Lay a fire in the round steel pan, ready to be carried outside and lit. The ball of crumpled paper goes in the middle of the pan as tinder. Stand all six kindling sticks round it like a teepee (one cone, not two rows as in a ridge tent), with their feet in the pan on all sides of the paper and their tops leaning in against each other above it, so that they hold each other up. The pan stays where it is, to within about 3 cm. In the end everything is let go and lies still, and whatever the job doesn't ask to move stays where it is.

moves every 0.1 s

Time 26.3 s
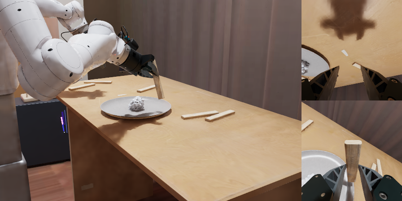C516 R507560536567553552574463444024e448533425 L452564603550587499501501600041e343485605

R495503507503504502490 L490500524
R495502508504504502490 L490500524
R495504509505505502490 L488501528500501500500
R493505511506506503490 L484502538
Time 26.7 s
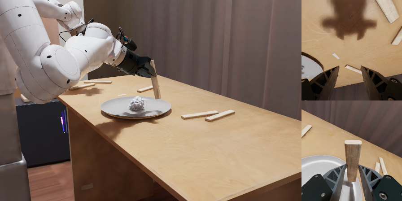C516 R504561540569552551570470436024e445537430 L447565616550586498502500600041e340483605

R496503507503504502490 L490501524
R496503507503505503490e499503509 L491501524500500500500
R497504507505506503490e498504511 L489502528500502500500
R495504511506506503490 L485503537
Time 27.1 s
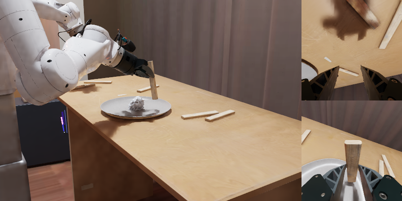C516 R503562543571551549566477429024e443539434 L442565627550587498504500600041e339482604

R496504507503504502490 L490502524
R496505507503504502490 L491503524500500500500
R497505508505506502490 L489504528
R495507510506507503490 L486505535500501500500
